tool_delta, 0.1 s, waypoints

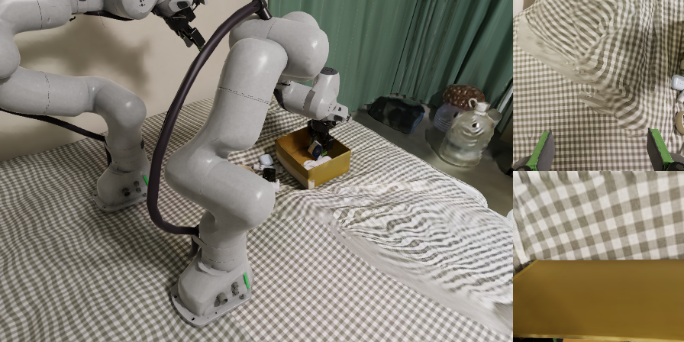R 244 757 1085, 5 99 14, 47 10 -88, 67. L -209 395 1184, 36 86 35, 65 4 -76, 87. Camera 808, 0 63 78, 100 1 0

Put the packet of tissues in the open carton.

R498501498500499499517
